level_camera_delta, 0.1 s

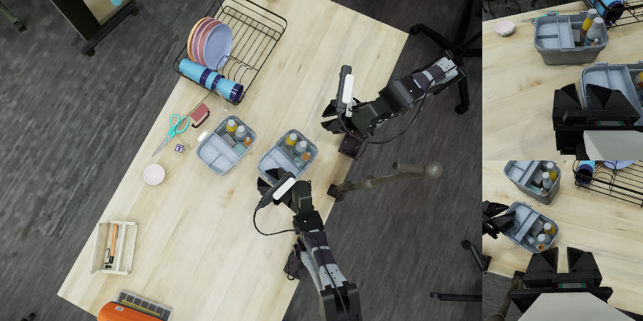R 265 1029 335, -63 77 11, 18 0 98, 20. L 76 1155 164, -59 52 62, 73 2 68, 29. Camera 1244, -1 98 19, 100 1 0

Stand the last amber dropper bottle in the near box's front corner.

R500500500500500500499 L501486494495499499501
